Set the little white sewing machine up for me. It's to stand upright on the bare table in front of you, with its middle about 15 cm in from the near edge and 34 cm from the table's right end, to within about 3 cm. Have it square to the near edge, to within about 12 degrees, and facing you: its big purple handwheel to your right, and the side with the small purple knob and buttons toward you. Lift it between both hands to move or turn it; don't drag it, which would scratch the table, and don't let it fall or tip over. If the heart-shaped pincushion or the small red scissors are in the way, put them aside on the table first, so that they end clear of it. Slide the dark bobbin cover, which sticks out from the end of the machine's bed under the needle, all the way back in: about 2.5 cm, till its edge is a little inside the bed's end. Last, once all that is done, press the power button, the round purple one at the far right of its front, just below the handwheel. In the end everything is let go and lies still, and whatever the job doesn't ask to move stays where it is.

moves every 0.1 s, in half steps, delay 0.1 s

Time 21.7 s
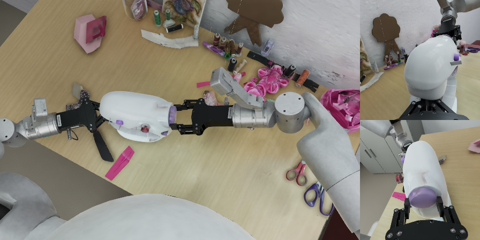C574 R498687303406533507516526595047e592641228 L459697312597502524524501403000e379637247

R544504456500510500490 L550500469500512500500e509516490
R536506466499506498490 L538500476500510500500e508514488
R536504466497506499490 L537496478499508498500
R544502456500510500490 L549496471500510500500
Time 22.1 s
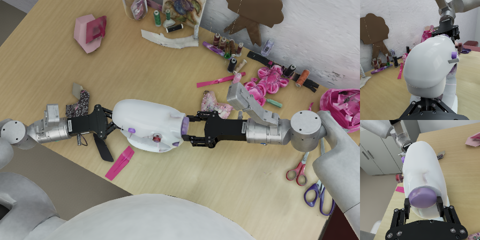C574 R505687297406533512521526594047e599640218 L467697307598502518518500402000e380640246

R536506466500508500490 L538498478499508498500
R535506464497506499490 L538500476499508498500
R543504456498508501490 L550500469500512500500
R534506467498506501490 L538498476499508498500
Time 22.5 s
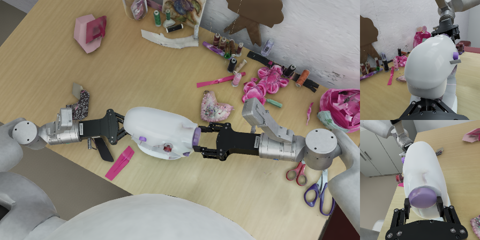C574 R512687289407533517526526593047e603638208 L475697302599502511511501401000e381642246

R534506467499508498490 L538496476499508498500
R544504456499510498490 L550500469500512500500
R535506464497506499490e509490449 L538498476500508500500
R536506466498506501490e505490450 L538496478499508498500
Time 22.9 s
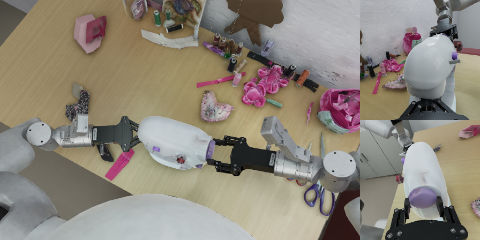C574 R520687282408533522532526591047e607634197 L483697297600503504504500400000e383644246

R542504455500510500490 L551498466499512498500
R532508463497508499490 L537498474500508500500
R532506463497506499490 L538496476500508500500
R544504454500508500490 L552498468500512500500
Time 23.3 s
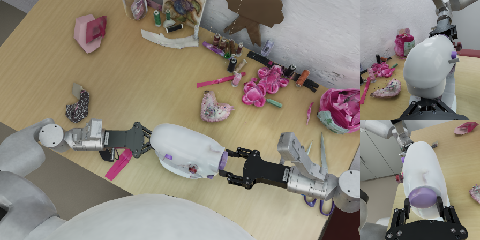C574 R527687276410533527536526589047e608630188 L491697292600503498498500400000e385647246

R533506465498506501490 L538498476499508498500
R533506465497506499490 L538496476499508498500
R541504457499508498490 L548498469499510498500
R533506465497508499490 L538496476499508498500
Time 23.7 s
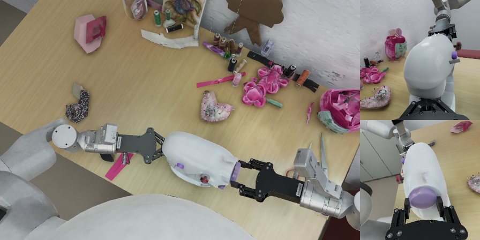C574 R534686269411532532541525588047e609625180 L499697287600503492492500400000e388651247

R526510470497506499490 L531500481500506500500
R526512468498506501490 L534504477500508500500
R518512475 L525502483499506498500
R508518484 L511508491
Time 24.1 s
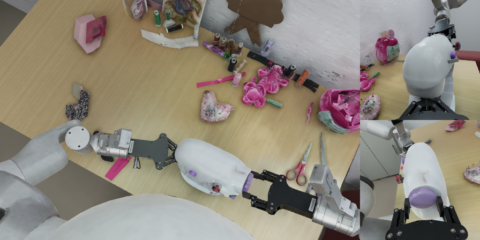C574 R540687264413532536545525586047e609620174 L506698283599502487487500401000e391654247

R504522488 L508516494
R501526491 L504520494
R498526494 L501518497
R498518494 L501512497
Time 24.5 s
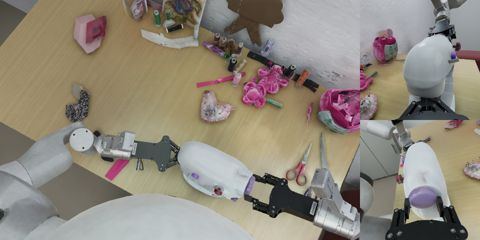C574 R541690262413532537545526585047e609620174 L507701282599502486486500401000e393656247

R498514494 L503508497
R498514494 L501506497
R498510494497500499524 L501510497
R497508493497500499524 L500514496
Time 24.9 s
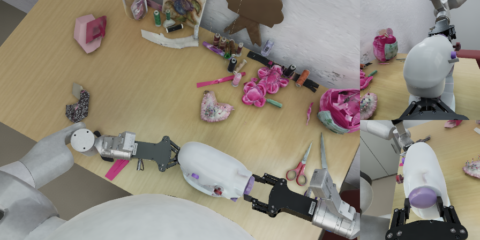C574 R541692263413532537545525585050e609621175 L507702282599502487487501401000e394657247

R497508493497500499519 L500514496
R500510494 L500514496
R500510494 L500518494
R500508496 L500514494
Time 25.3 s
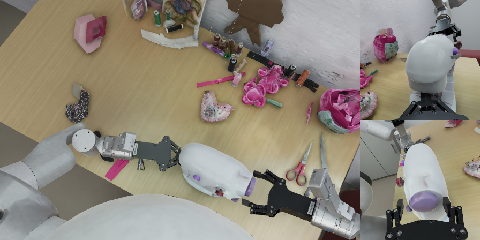C574 R541692262413533537546526585070e609621175 L507704282599501487487501401000e395658247

R500504496 L500508496
L500506496
L500506494
L500506494
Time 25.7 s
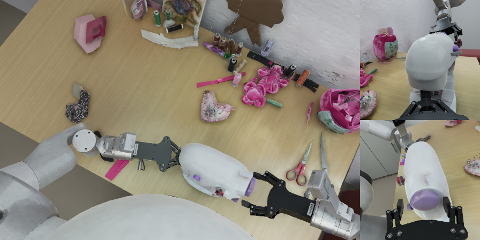C574 R541692262413533536546526585070e609621175 L507705282599501487487501401000e395659247

L500506494
L500504496
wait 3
R507500497 L492504501502504510500
R515500494 L484508502504508520500
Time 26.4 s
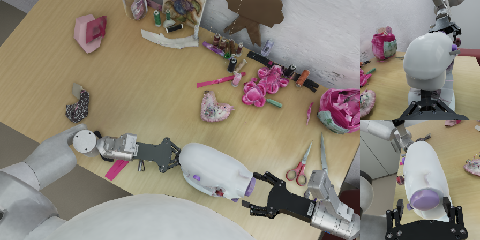C574 R541692262413533536546526585070e609621174 L507706282599503486486500401000e395658248

R517504489504506498500 L476506505507510527500
R517508484507512495500 L476506505508512529500
R497516477508520492460 L484504504510514530500
R477518477511526489460 L493502505510512530500
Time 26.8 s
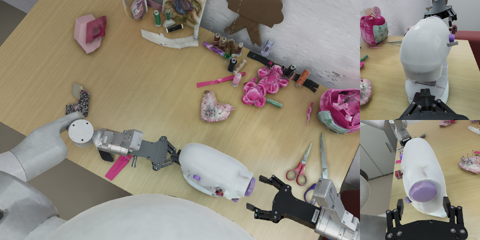C574 R544694260417534544552521583064e608618171 L503708282595524478478500403000e390652252

R459522465511528491460 L499498507510512528500
R452524462512530493462 L499500507510512530500
R444524458512528493473 L500502504507510523500
R440520460512524493490 L501504502506508515500
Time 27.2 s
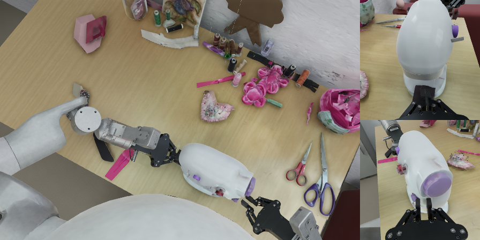C574 R538699255432536565571507570005e607615166 L502710283585546473470500405000e387648258

R452512472507516497500 L499512503503504507500
R463506483504510500500 L501512502
R481500495 L506512498
R488498496 L510510494
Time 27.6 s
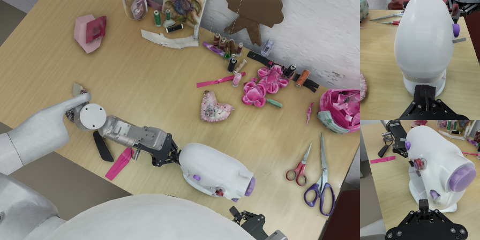C574 R531702250442534574578499562000e606617165 L503710282582549471467500406000e388649260

R496498502 L516510491
R497498503 L520510490
R497498503 L518510490
L514510492
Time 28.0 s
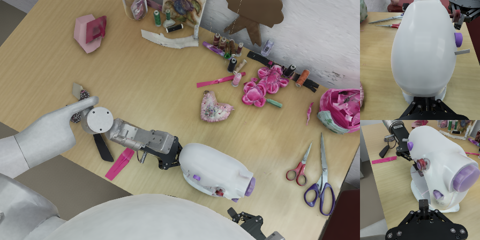C574 R530702250442534574578500562000e606618165 L508710280583549471467500406000e390651260

L505496496
L498482496
L478482509
L462486522
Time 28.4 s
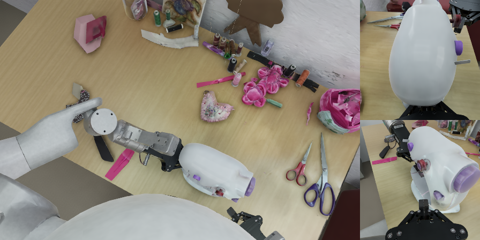C574 R530702250442534574578500562000e606618165 L508709280582550472467500405000e390651260

L450494525
L453494524
L459494521
L466496518
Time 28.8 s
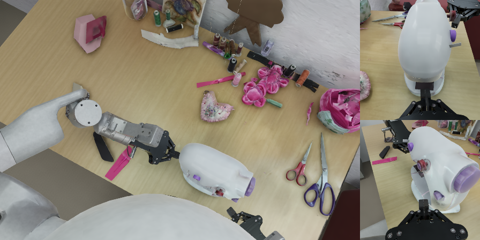C574 R530702250442534574578500562000e606618165 L500707284582550472467500405000e385645261

L477498512
L482496510
L484492509
L484492509
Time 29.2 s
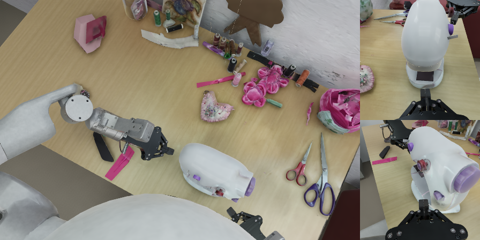C574 R530702250442534574578500562000e606618165 L496706286582550472468500405000e383641261

L486492508
L488492507
L488492507
L489494505
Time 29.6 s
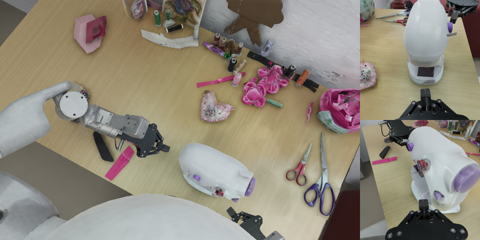C574 R530702250442534574578500562000e606618165 L493704287582550472468500405000e382639262

L494496502
hold
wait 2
R503500507 L500498500500500500540
R504500514 L500498500500500500540
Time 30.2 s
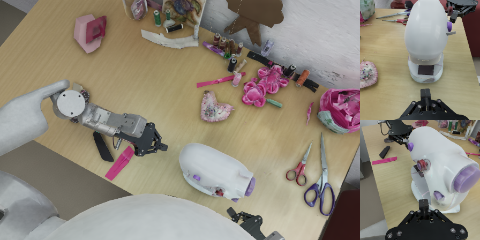C574 R530702250441534574578500562000e606618165 L492704288582550472468500405004e382638262

R504498514 L500498500500500500540
R505500511 L500500500500500500540
R507500512 L500500500500500500529
R507500512 L500500500500500500516
